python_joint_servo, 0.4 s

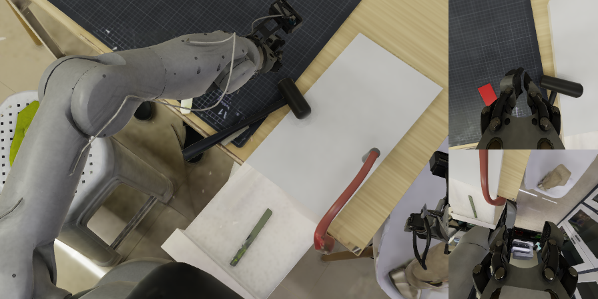R joints 34 -50 -26 -83 20 19 84, 470 -240 249, 0 -1 -100, 34 -94 1, 69. L joints -18 -74 61 -63 -52 6 -7, 651 201 88, 61 -14 -78, -22 -97 0, 0. Camera 205 15 1218, 17 13 -98, 60 -80 0
right.servo_j([0.589, -0.877, -0.454, -1.448, 0.350, 0.334, 1.469])
right.gripper.move(0.069)
left.servo_j([-0.319, -1.287, 1.059, -1.097, -0.914, 0.105, -0.127])
left.gripper.move(0.000)

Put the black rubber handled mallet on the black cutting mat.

right.gripper.move(0.070)
left.servo_j([-0.381, -1.225, 1.066, -1.263, -0.877, 0.059, -0.074])
left.gripper.move(0.020)
